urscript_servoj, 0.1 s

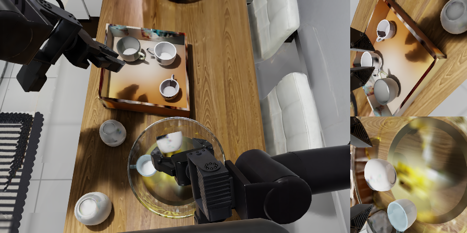R joints -63 -44 91 -143 70 -5 83, 317 0 86, 56 26 -79, -26 96 13, 94. L joints -112 51 -104 -100 -87 -58 7, 526 152 170, 32 -39 -86, 79 62 1, 27. Camera 146 8 714, 37 -1 -93, -1 -100 1
servoj([-1.0920, -0.7689, 1.5889, -2.4891, 1.2182, -0.0793, 1.4480]) # right
rq_move(23) # right
servoj([-1.9481, 0.8846, -1.8112, -1.7472, -1.5203, -1.0063, 0.1176]) # left
rq_move(189) # left

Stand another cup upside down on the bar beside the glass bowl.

servoj([-1.0881, -0.7695, 1.5907, -2.4914, 1.2199, -0.0781, 1.4478]) # right
rq_move(21) # right
rq_move(186) # left
